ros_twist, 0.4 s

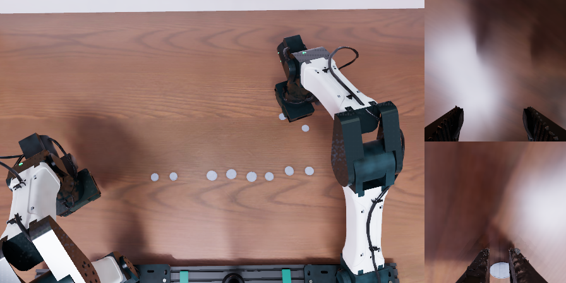R 427 -147 13, -1 1 -100, -94 -33 0, 17. L 185 363 56, -1 -1 -100, 52 -85 0, 38. Camera 30 25 906, 33 4 -94, 0 -100 -4

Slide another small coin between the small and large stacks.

right_twist: {linear: {x: -0.023, y: 0.079, z: 0.000}, angular: {x: 0.01, y: -0.02, z: 0.11}}
right_gripper: {position: 0.016}
left_twist: {linear: {x: 0.000, y: 0.000, z: 0.000}, angular: {x: 0.00, y: 0.00, z: 0.00}}
left_gripper: {position: 0.039}
